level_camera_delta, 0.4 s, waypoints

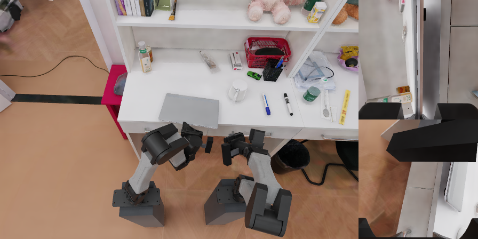R 254 911 429, -49 67 57, -15 -70 70, 46. L 25 904 507, 14 26 96, -6 97 -25, 8. Camera 959, 0 86 51, 100 0 0

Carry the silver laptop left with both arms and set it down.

R495523495499497502501 L502534497496502501492
